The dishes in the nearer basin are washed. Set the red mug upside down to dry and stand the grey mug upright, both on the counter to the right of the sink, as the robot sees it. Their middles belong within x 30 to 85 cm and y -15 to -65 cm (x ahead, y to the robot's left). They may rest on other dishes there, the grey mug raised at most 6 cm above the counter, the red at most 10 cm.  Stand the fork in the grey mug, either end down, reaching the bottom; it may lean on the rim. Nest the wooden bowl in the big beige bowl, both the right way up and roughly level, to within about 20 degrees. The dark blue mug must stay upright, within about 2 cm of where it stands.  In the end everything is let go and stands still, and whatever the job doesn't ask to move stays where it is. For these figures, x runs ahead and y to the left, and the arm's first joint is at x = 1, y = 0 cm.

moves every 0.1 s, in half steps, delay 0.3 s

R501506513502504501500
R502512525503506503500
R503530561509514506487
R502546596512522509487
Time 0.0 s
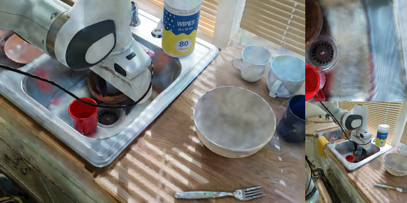C550 R475662386496600502575504434080e414544300

R503564639517532513481
R504578668520538518486
R506592685522540520480
R508602692522542520486
R507608671518536517487
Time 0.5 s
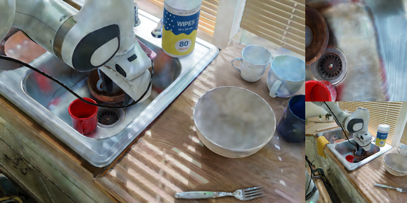C550 R475668397493599509568511427058e420545308

R504610650517530515493
R499602614512520509500
R497592584509514506500
R496566557505510503500
R496542540505508503500
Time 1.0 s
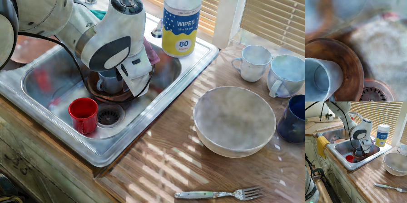C550 R475687425487597522549525417035e435554331

R496516530503506503500
R498500522504504501500
R499490518504504501500
R498490516504504501500
R498492514
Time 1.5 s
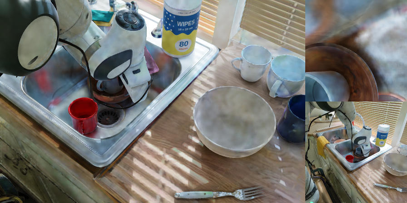C550 R474700432486596524546527415035e442562342

R496492514
R497492512
R498494508
R499498504
hold
